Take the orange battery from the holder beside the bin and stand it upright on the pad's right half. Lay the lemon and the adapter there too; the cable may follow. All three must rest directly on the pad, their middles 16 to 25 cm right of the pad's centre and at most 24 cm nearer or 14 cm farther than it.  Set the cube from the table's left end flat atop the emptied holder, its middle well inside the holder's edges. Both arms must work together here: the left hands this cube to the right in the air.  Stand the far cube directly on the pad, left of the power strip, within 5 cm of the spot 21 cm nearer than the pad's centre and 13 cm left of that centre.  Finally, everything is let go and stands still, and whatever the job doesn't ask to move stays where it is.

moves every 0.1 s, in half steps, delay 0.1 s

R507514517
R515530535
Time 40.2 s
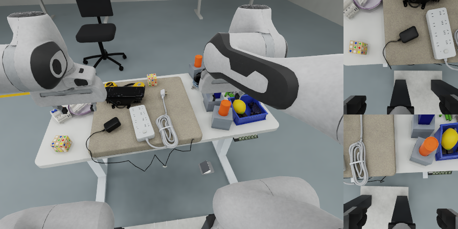C546 R549605370498600502599502512078e565546250 L426604354499600501599501513078e440547234

R526548555
R534562568
R541570575
R542572578496498497500
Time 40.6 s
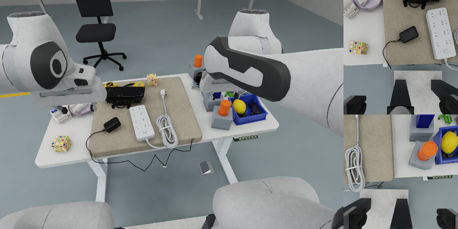C546 R551609376497600503599502511078e565543255 L426604354499600501599501513078e440547234

R540570577495498495500
R540566579497496495500
R540564581497496495500
R540564581
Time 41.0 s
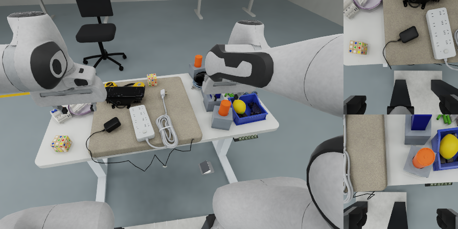C546 R556619386498600502599502511078e564539268 L426604354499600501599501513078e440547234

R542564582
R542564582
R533548562
R529544557
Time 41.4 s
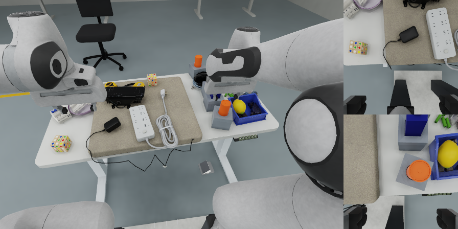C546 R561628396499600502599501511078e563537281 L426604354499600501599501513078e440547234

R526538551
R525536549
R522532540
R521530536
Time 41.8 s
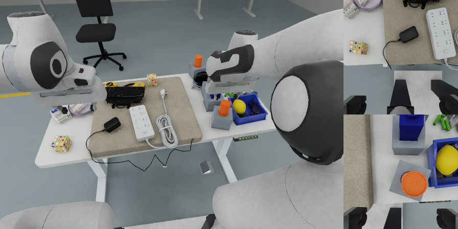C546 R564632402499600501599501511078e562537290 L426604354499600501599501513078e440547234

R517526531
R516522529
R516520527498498500500
R514520525
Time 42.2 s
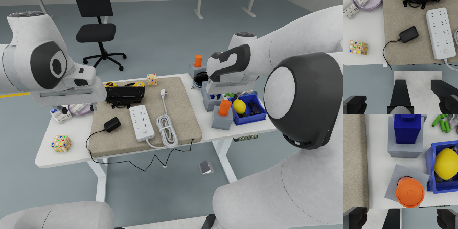C546 R565635406500600501599500511078e562537295 L426604354499600501599501513078e440547234

R514520525
R515520523
R513518518
R510514514
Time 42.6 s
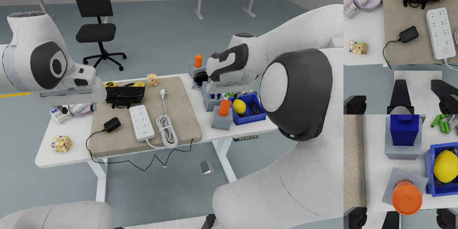C546 R566637408500600500599500511078e562537298 L426604354499600501599501513078e440547234

R508510511
R507508509
R507508509
R507508507
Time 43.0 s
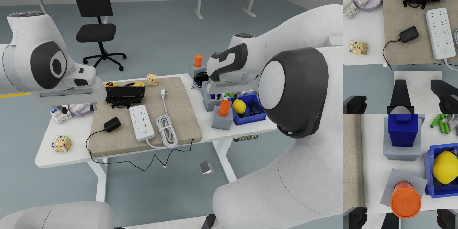C546 R567638409501600500599499511078e562538299 L426604354499600501599501513078e440547234

R507508507
R507508507
R507508507
R507508507
R505508505
R503506505
R500504502
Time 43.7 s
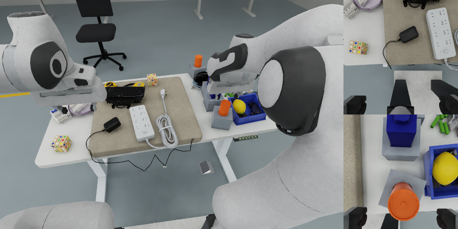C546 R567638409500600500599500512078e562538300 L426604354499600501599501513078e440547234

hold
hold
hold
R500510500
R500520500
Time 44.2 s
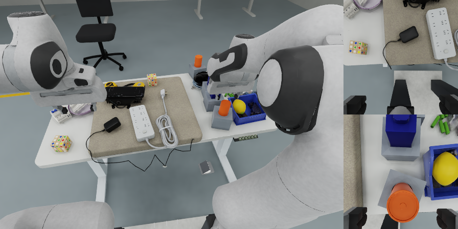C546 R568639409500600500599500512078e562538301 L426604354499600501599501513078e440547234

R502530500
R502538498
R503542496
R503542494
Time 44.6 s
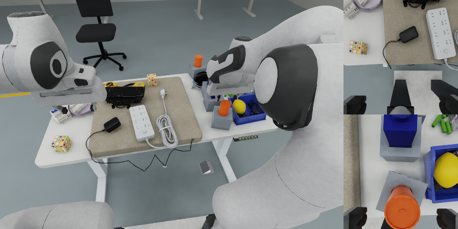C546 R568642411500600500599500512078e561538303 L426604354499600501599501513078e440547234

R501542492
R500540490
R500538490
R500538490
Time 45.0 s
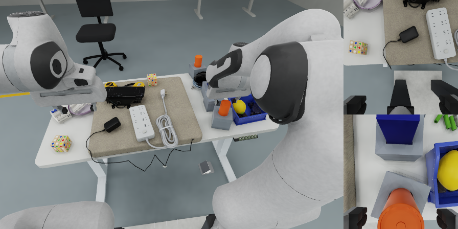C546 R568648411500600500599500512078e561539307 L426604354499600501599501513078e440546234

R500532490 L502518514500514500500
R500526490 L503536529500526500500
R500518490 L505560545500540500500
R498510489 L505578558498550500500
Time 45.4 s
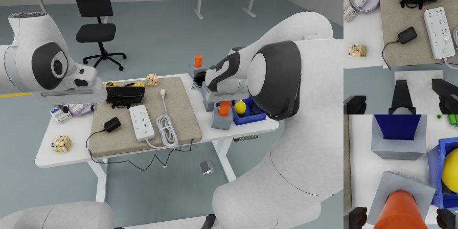C546 R568652411500600500599500512078e561540309 L426604355499600502600501509078e440546234

R498504489 L504588563496554499500
R498502489 L502592565496556501500
R498502489500500500495 L499590567496556501500
R498502489500500500495 L499590567496558501500
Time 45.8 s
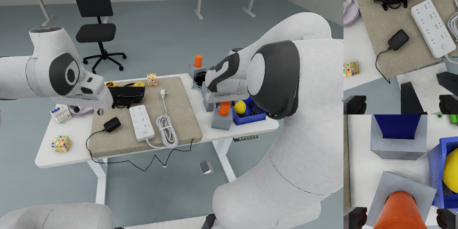C546 R568653411500600500599500512075e561540310 L427616363500600502598500482078e436542244

R498502489500500500490 L499588567496558501500
R498502489500500500490 L501588567498558502500
R498502489500500500490 L501586569498558502500
R498502489500500500490 L501584571498558502500
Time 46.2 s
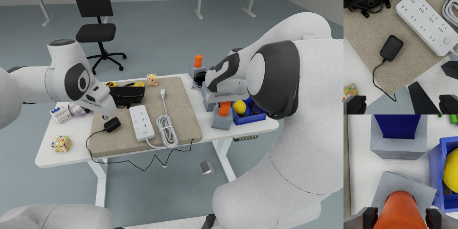C546 R568653411500600500599500512056e561540310 L428627371501600502589500455078e434538256

R499488492502500500490 L498584573497558504500
R499474492502500500490 L498582573497556504500
R499474494502500500495 L497562558495540503500
R499460494500500500495 L497558554495536503500
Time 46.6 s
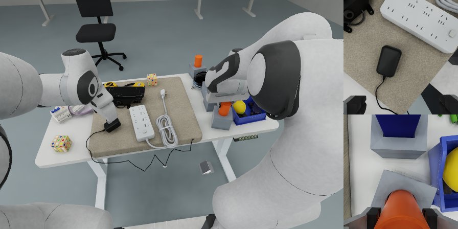C546 R568652410500600500599500512045e561540309 L429638379501600501574500433078e433537269

R499454492500500500490 L498550550498534502500
R500450490498500500495 L498548548500534502500
R500454490496500499495 L498542540500528500500
R500458490496500499495 L498540536498522500500
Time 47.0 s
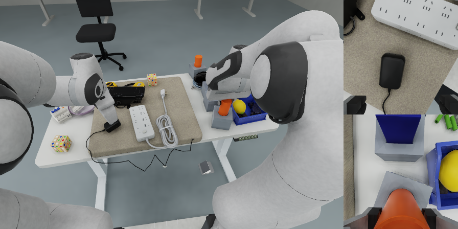C546 R568648411500600502599500512044e561539306 L430644385500600501563500422078e433537279

R501464492496500499505 L499534532498518500500
R501468494 L499530530498514500500
R501470494494500497500 L500528528500512498500
R501470494494500497500 L500528526500510498500
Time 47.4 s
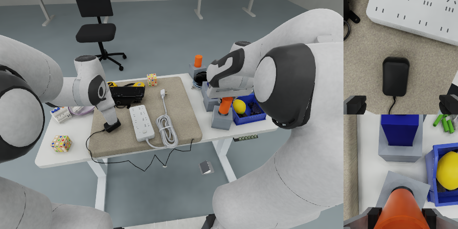C546 R568645410499600503599501512044e562538303 L429648388499600500556500417078e434538284

R503470496494500497500 L500528526500510498500
R502468498494500497500 L502528525500510498500
R502472498494500497500 L502524523500508498500
R502478498494500497500 L503520519
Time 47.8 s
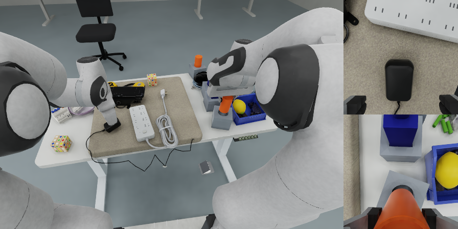C546 R568643410499600503599501512044e562538302 L429650389499600500553501415078e434538287

R503482496494500497500 L502514514
R503484496494500497500 L500512512
R503484496494500497500 L500510512
R502484498494500497500 L500512512
R502484498494500497500 L500512512
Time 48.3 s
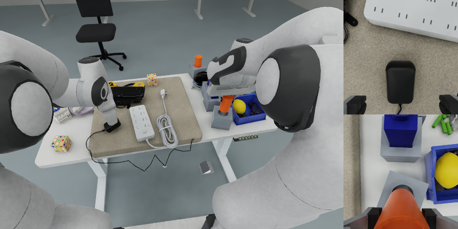C546 R568642410499600502599501512044e562538302 L430651390498600500552501414078e434538288

R502486498 L500512510
R502488498 L500512510
R502490498 L500512510
R502490498 L500512510
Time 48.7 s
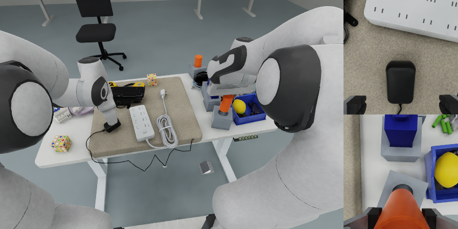C546 R568641410499600502599501512044e562538302 L430651390498600500552501414078e434538288

R502490498 L500512510
R502490498 L500510510
R502492500 L501508508
R502494500 L501504506
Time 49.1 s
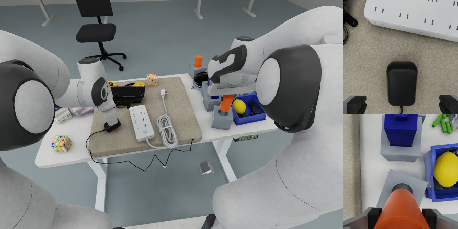C546 R568641409499600501599500513044e562538302 L429652391499600500551500414078e434539289

L501502504
hold
hold
hold
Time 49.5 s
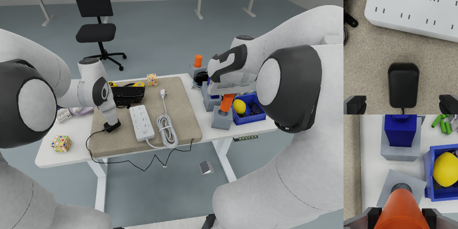C546 R568640410500600500599500513044e562538301 L430652392500600500551500414078e434539290

hold
R479500515 L502510500
R461500530 L504520499
R440500547 L504530499
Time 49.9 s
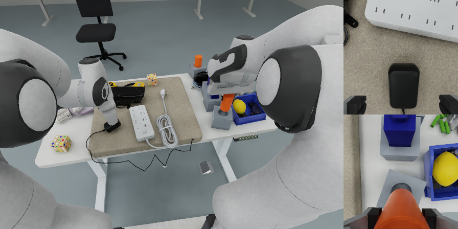C546 R568640410500600500599500512044e561538302 L430653392500600500551500414078e434539291

R423504561 L505538497
R418510568 L505540495
R416514572 L503542492
R417514574 L503540492
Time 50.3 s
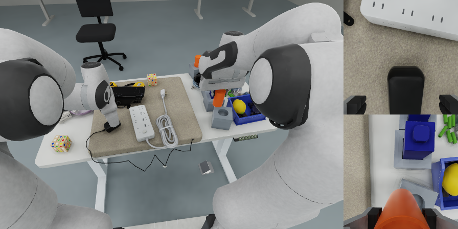C546 R558638416501600501599499512044e560539306 L430657393500600500551500414078e435540294

R417514576 L502540490
R417512576 L504538490
R417512576 L504536490
R417514576 L504530490
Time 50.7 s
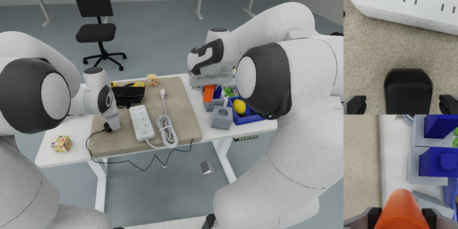C546 R547638425502600501599498512044e557541314 L430663393500600500551500414078e435541298

R415514575 L504526490
R415514575 L504516490
R413514575 L504510490
R413514575 L506504491
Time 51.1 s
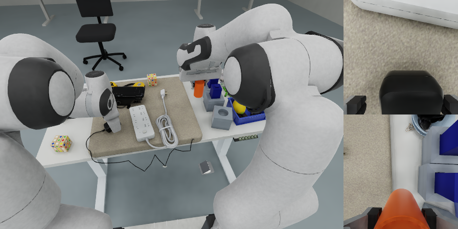C546 R536638434502600501599498512044e553545322 L430667393499600500551500414078e436542301

R413514575 L506502491
R413520575 L506500491500502498495
R413526575 L506500491500502498495
R417542574 L506500491500502498490
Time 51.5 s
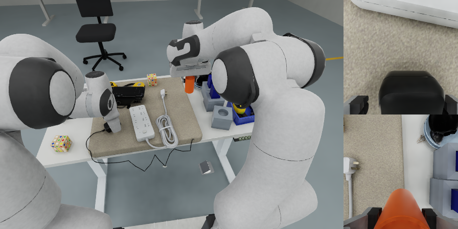C546 R524638443502600501599498512044e549550331 L430667393500600500551500414072e436542301

R420556570 L504500490500500500490
R433576562 L504500490500500500490
R445592552 L504500490500500500490
R461594540 L504484490500500500490
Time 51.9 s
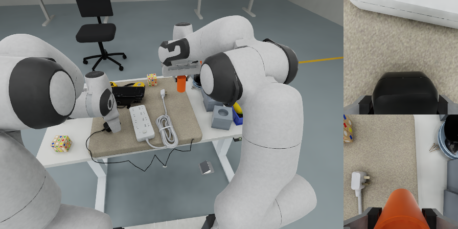C546 R515644450501600500599499512044e545557339 L430667393500600500550500414054e436542301

R471590532 L504468490500500500490
R477564527 L504448490500500500495
R482538521 L504434490500500500495
R483520518505500505500 L504428486498500500495
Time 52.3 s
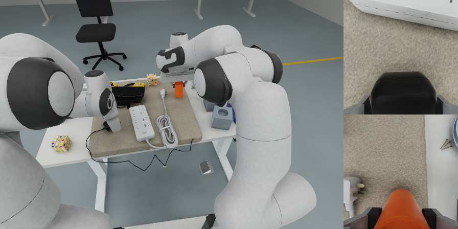C546 R512655453502600498599498512044e543563345 L430665393500600501550501414050e436542300

R483510516505500505500 L503436484498500500505
R483510516505500505500 L501444484
R486512514505500505500 L499454482
R486514512 L499460484
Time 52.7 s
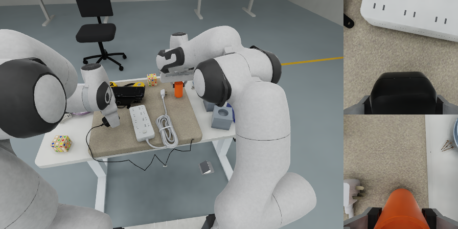C546 R512655453502600498599498512044e543563345 L431658394501600502550501414050e435540295

R486516510 L499462484
R486516510 L497462483
R486516510 L497462483495500503500
R486516510 L496464485495500503500
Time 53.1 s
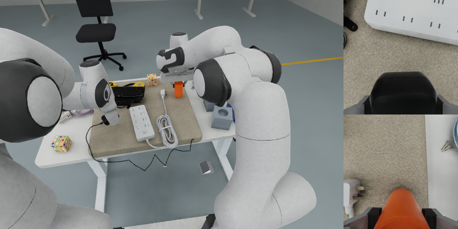C546 R512655453502600498599498512044e543564345 L431655393502600502550501414050e435539293

R486516510 L496470485495500505500
R487516508 L496476485495500505500
R489512504 L494480485495500505500
R493508503 L495482483495500505500
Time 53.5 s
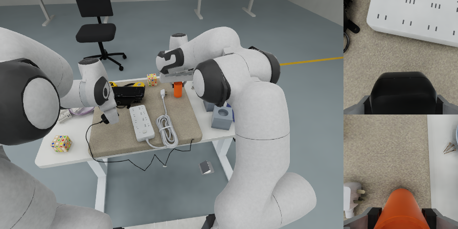C546 R511656454501600500599499512044e543564346 L431653393502600501550500414050e435539292

R496502501 L494482485497500506500
R496500501 L494482485497500506500
L494482485
L494482485
L494482485
L496482485
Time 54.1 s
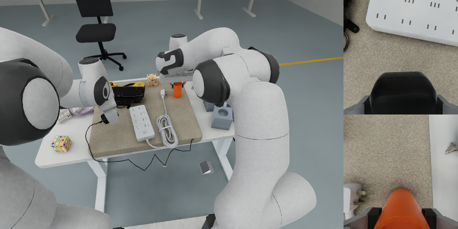C546 R511657455500600500599500512044e543564346 L431653393501600501550500413050e435539291

L498486488
L499494492
L499500492
L501504494
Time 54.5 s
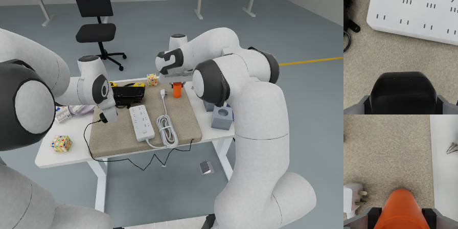C546 R510657455500600500599500512044e542564346 L430650392500600501549500413050e434539289

L501504494
L501504494
L501504494
L501504494
L501504494
L501504494
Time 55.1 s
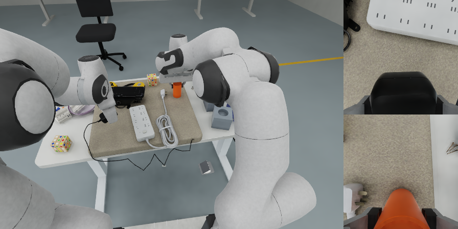C546 R510657455500600500599500512044e542564346 L430650392500600500550500413050e434538289

L501502496
hold
hold
hold
R502500502500498500535
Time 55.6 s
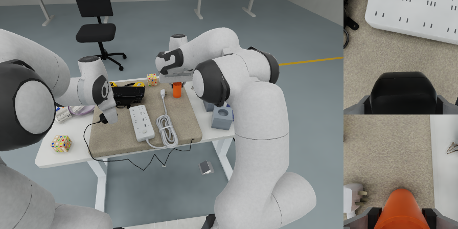C546 R510657455500600500599500512044e542564346 L430651392500600500550500414050e434538289

R502500502500498500535
R502500500500498500524
hold
hold
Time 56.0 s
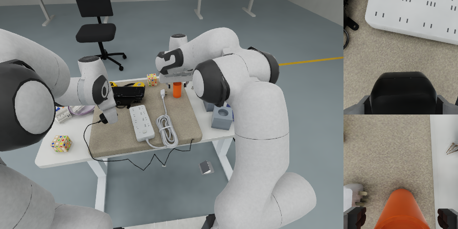C546 R510657455500600500599500512078e542564346 L430651392500600500550500414050e434538289

hold
hold
hold
hold
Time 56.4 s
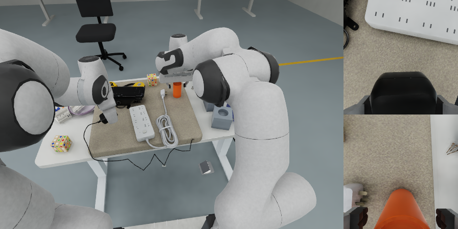C546 R510657455500600500599500512076e542564346 L430650391500600500550500414050e434538289

hold
R502476500
R502452500
R502424498
R505404493
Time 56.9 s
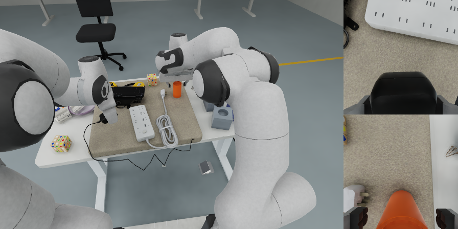C546 R510654456499600502599500513076e543564346 L430651391500600500550500414050e434538289

R523400481496498501500 L520488501500490500500
R543404474497496504500 L540476502500480500500
R567432464499494508500 L566472505500470500500
R586456455498494510500 L583474503498466500500
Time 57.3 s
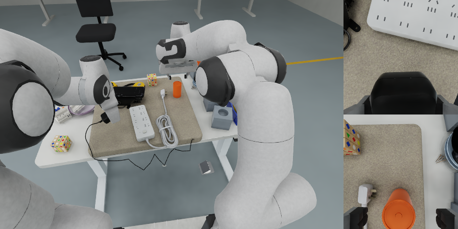C546 R512641457498600504599502514076e545560343 L433649392500600501555501417050e435538288

R596478444498492510500 L592482505498462500500
R597490441500492510500 L596490507498460500500
R593494440502492511500 L598494510496460499500
R591494440502492511500 L597496512496460499500
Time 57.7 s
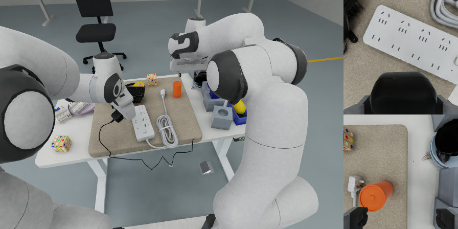C546 R526638454492600504598507518076e550555338 L447647391500600501570501429050e437538287

R589492439504492511500 L597498516496460499500
R588490441504492511500 L596502517496458497500
R588490441504492511500 L598506520496458497500
R586490441504492511500 L600508522494458497500
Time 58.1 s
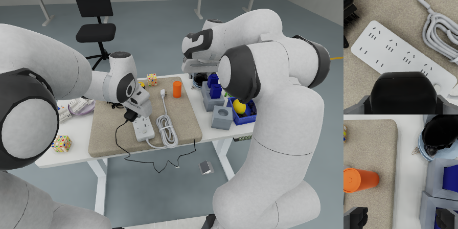C546 R540638450487599505597512522076e556551333 L460645391499600502583502445050e439538287

R586492441507492509500 L602508522494458497500
R584492443507492509500 L604510523494458497500
R584492443506492511500 L604510523494458499500
R582492442504492511500 L604510523494458499500
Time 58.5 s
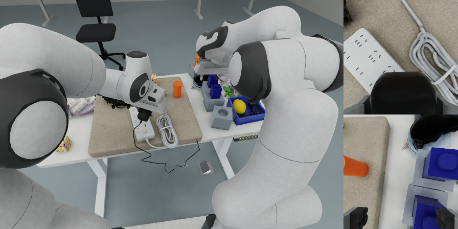C546 R554637445481598507595517526076e560548328 L474645392500600503593501464050e442539290

R584492445504492511500 L604510523494460499500
R582492444504490511500 L604510523494460499500
R580494444504490511500 L604510523494460499500
R580494444504490511500 L603510525494458499500
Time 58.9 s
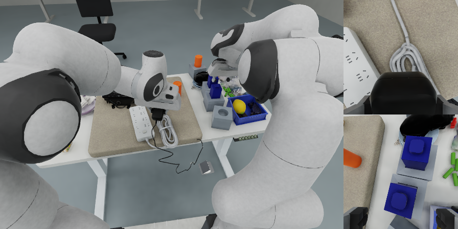C546 R568636441475596509593521531076e564546325 L489645392500600502599500484050e445540294

R578500444502490511500 L603512525494458501500
R576506443502490512500 L603514525494460501500
R572516443500490514500 L603526525496462501500
R568524444500490514500 L601538524496466501500
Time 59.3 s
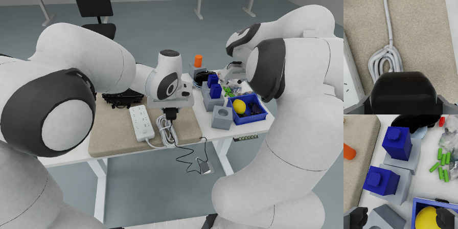C546 R582637437471595512591523535076e567545323 L503645393501600502600499505050e449542299

R563536447500490514500 L590558522496476501500
R558544455500490514500 L579574523494486501500
R534536465498492510500 L557564523496494501500
R525540470498492510500 L543566525
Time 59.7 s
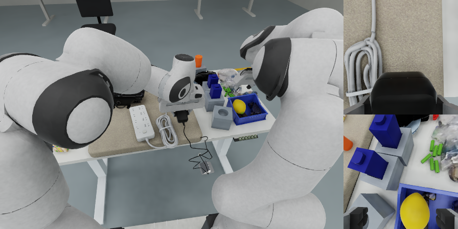C546 R594642431466593513588527539076e570546323 L514651393500600500599500517050e454546304

R516540474498492510500 L532564525
R516538476498492510500 L527562523
R514532476496494510500 L525554520
R511528480497496508500 L523548520
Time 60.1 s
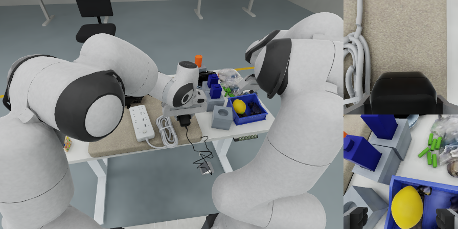C546 R598648429462592513586529542076e573547325 L516659393499600499598501517050e457549309

R507524481497496506500 L521540520
R503520484497496506500 L519534519
R500518486497496506500 L518532517
R500518486497498506500 L518530517
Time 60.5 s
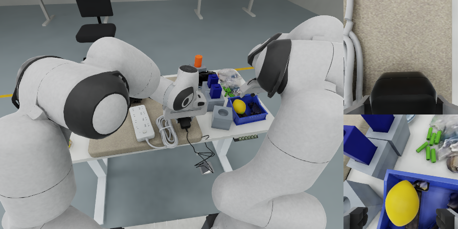C546 R601652428461591513585530543076e574548327 L517663394499600499598501517050e458550312

R502516486 L518532517
R504516486 L516532517
R502512488 L516528517
R500508490 L516524517
